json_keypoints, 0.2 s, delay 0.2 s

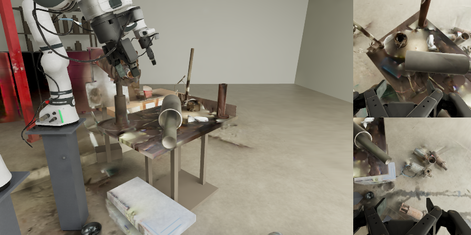R 476 -256 369, 35 11 -93, 58 -81 12, 89. L 510 524 330, 38 0 -93, 3 -100 1, 89. Camera 592 -945 471, 4 95 -32, 100 -4 0
{"right": {"points": [434.7, -269.3, 480.3, 444.7, -211.8, 362.0, 507.8, -300.0, 375.0]}, "left": {"points": [464.6, 523.3, 440.8, 511.5, 469.3, 330.1, 507.9, 578.4, 329.2]}}

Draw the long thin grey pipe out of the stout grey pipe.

{"right": {"points": [483.2, -237.6, 457.7, 480.1, -179.4, 339.5, 558.8, -254.2, 351.0]}, "left": {"points": [522.2, 490.3, 427.6, 567.7, 437.1, 315.9, 560.7, 546.1, 314.5]}}
